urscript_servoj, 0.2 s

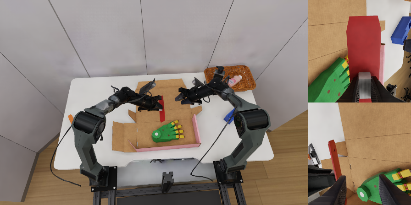R joints 7 99 -63 51 54 -11, 338 -115 182, 11 68 -72, -11 -71 -69, 38. L joints -25 109 -67 -62 47 16, 313 -3 163, 2 -73 -68, 1 -68 73, 13. Camera -147 23 1051, 48 0 -88, -4 -100 -2
servoj([0.1285, 1.7332, -1.1068, 0.8836, 0.9494, -0.1951]) # right
rq_move(157) # right
servoj([-0.4378, 1.9090, -1.1639, -1.0885, 0.8250, 0.2774]) # left
rq_move(221) # left

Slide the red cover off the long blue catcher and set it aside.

servoj([0.2057, 1.7854, -1.2120, 0.8289, 0.9566, -0.1372]) # right
rq_move(173) # right
rq_move(255) # left
